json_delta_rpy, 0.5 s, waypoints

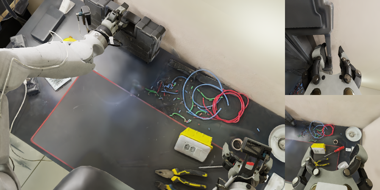R 452 -235 257, 80 13 -58, 17 -99 0, 121. L 677 343 189, 98 -1 -20, 20 1 98, 35. Camera 201 -38 1208, 23 15 -96, 54 -84 0

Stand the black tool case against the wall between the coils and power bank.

{"left": {"position": {"x": -4.2, "y": 1.4, "z": -9.5}, "rotation": {"roll": 0.3, "pitch": 1.5, "yaw": 0.1}, "grip": 0.28}}
